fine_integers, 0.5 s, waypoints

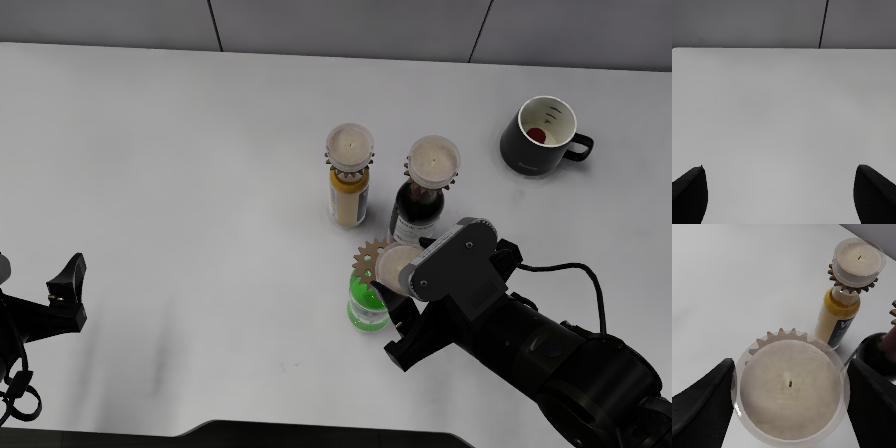R 260 -56 297, 53 54 -65, 71 -70 0, 56. L 249 314 260, 82 3 -57, 3 -100 0, 78. Camera 96 -1 865, 34 2 -94, 7 -100 0
25984,-5630,29662,-23903,-9939,-11037,5596,24868,31427,26039,-27691,-450,-14462,7767

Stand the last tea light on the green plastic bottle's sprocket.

27833,-3576,27127,-23842,-9968,-11076,1586,24847,31422,26048,-27687,-448,-14462,7800
